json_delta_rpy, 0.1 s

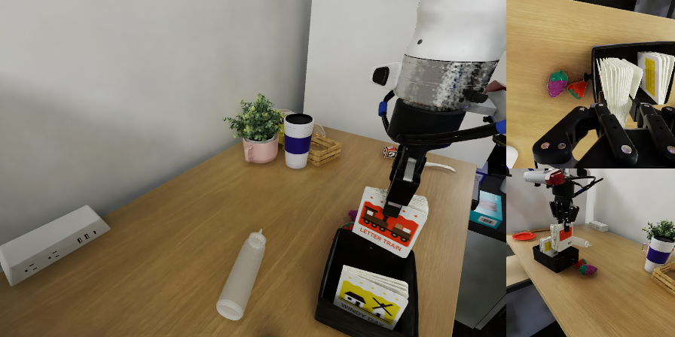R 502 150 176, 1 2 -100, -13 99 2, 32. Camera 482 518 443, 54 -64 -54, -78 -62 -3

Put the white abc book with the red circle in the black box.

{"arm": {"position": {"x": 0.2, "y": 2.8, "z": -1.7}, "rotation": {"roll": -0.1, "pitch": 0.1, "yaw": 0.5}, "grip": 0.00}}
